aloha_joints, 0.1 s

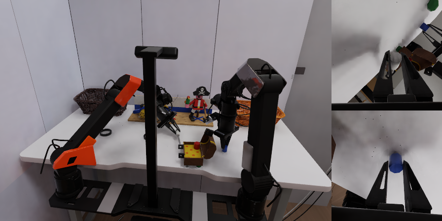R joints 20 97 -55 46 -2 -30, 213 -260 29, 1 -3 -100, 75 -66 3, 21. L joints -36 141 -116 54 -52 -39, 297 -51 33, -41 -71 -58, 17 -68 71, 15. Camera -556 -117 520, 90 13 -41, 14 -99 1
[-0.637, 2.469, -2.030, 0.940, -0.914, -0.681, 0.16, 0.342, 1.688, -0.952, 0.805, -0.032, -0.520, 0.22]

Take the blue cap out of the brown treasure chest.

[-0.637, 2.469, -2.030, 0.940, -0.914, -0.681, 0.00, 0.342, 1.691, -0.939, 0.788, -0.033, -0.513, 0.40]
